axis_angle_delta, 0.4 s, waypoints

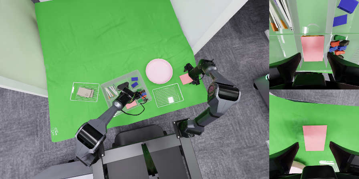R 324 -467 32, 1 -1 -100, -99 -10 -1, 95. L 262 5 58, 1 0 -100, 17 -98 0, 82. Camera 142 -2 884, 22 -6 -97, -24 -97 0

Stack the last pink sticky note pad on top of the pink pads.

right position: -0.2 0.0 -0.7; rotation: 0.31 0.87 -0.38 0.3; gripper: 9.5
left position: 0.0 0.0 -0.1; gripper: 7.9
